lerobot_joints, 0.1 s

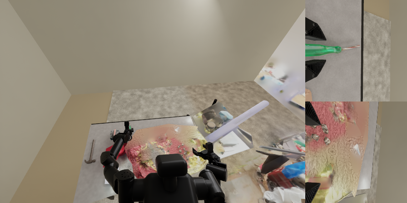R joints 22 -8 -29 -153 10 68 54, 369 -329 177, 77 24 -60, 28 -96 -2, 103. L joints -47 41 -51 -63 72 29 21, 667 359 18, 70 6 -71, 8 -100 0, 39. Camera -117 77 1276, 71 0 -71, -1 -100 -1
{"right_j1.pos": 22.3, "right_j2.pos": -8.4, "right_j3.pos": -28.8, "right_j4.pos": -152.6, "right_j5.pos": 10.1, "right_j6.pos": 68.1, "right_j7.pos": 54.0, "right_grip.pos": 100, "left_j1.pos": -47.0, "left_j2.pos": 40.6, "left_j3.pos": -50.8, "left_j4.pos": -63.4, "left_j5.pos": 71.7, "left_j6.pos": 29.0, "left_j7.pos": 20.9, "left_grip.pos": 38}

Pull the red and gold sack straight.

{"right_j1.pos": 22.3, "right_j2.pos": -8.4, "right_j3.pos": -28.8, "right_j4.pos": -152.6, "right_j5.pos": 10.1, "right_j6.pos": 68.1, "right_j7.pos": 54.0, "right_grip.pos": 100, "left_j1.pos": -47.3, "left_j2.pos": 41.9, "left_j3.pos": -50.3, "left_j4.pos": -65.7, "left_j5.pos": 72.9, "left_j6.pos": 30.4, "left_j7.pos": 22.2, "left_grip.pos": 38}
